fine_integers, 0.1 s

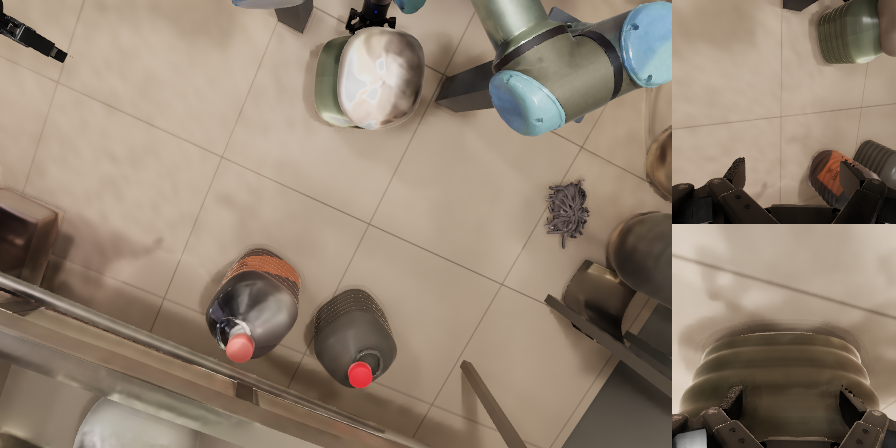R -3 52 114, -58 -15 -80, 27 -96 -1, 88. L -402 621 637, -18 -41 -89, 1 -91 42, 87. Camera -314 85 1531, -18 -14 -97, 43 -90 5
-281,5216,11434,28833,3932,-9538,8755,-40174,62109,63706,27032,-447,-2446,8699

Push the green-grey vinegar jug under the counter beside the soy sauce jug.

-2131,4709,11731,28741,4045,-9813,8760,-40178,62102,63714,27030,-443,-2447,8706
